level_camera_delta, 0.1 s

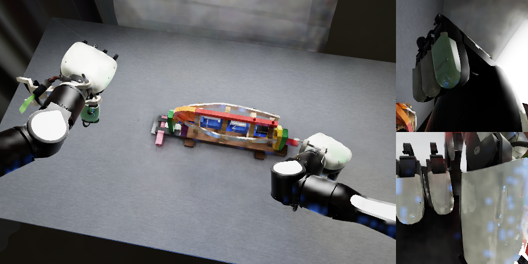R 259 740 223, -18 94 29, -86 -1 -51, 9, tips 39 90 66, 42 58 73, 24 77 -1, 40 74 -13, 55 71 -26. L -227 612 368, 6 99 16, 25 -17 95, 89, tips 14 -131 84, 17 -18 93, 15 -74 14, 32 -73 3, 49 -72 -7. Camera 750, 0 92 40, 100 0 0

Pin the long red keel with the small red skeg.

R499484502502500500491t500500500r500500500l500500500 L500500500500500500505t500500500i500500500r500500500
